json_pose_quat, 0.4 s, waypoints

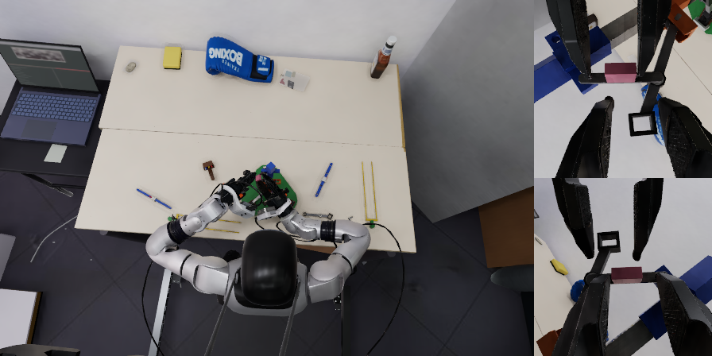R 291 36 205, 65 65 39, 9 -57 81, 32. L 295 73 212, 74 -52 -43, -7 58 -81, 31. Camera -13 14 1079, 33 1 -94, 6 -100 1
{"right": {"position": [0.291, 0.036, 0.205], "rotation": [0.123, 0.329, 0.444, 0.824], "gripper": 0.032}, "left": {"position": [0.295, 0.073, 0.212], "rotation": [0.344, -0.215, 0.819, -0.406], "gripper": 0.031}}

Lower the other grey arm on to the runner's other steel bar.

{"right": {"position": [0.278, 0.025, 0.198], "rotation": [0.118, 0.329, 0.443, 0.826], "gripper": 0.033}, "left": {"position": [0.288, 0.087, 0.226], "rotation": [0.356, -0.226, 0.811, -0.406], "gripper": 0.032}}
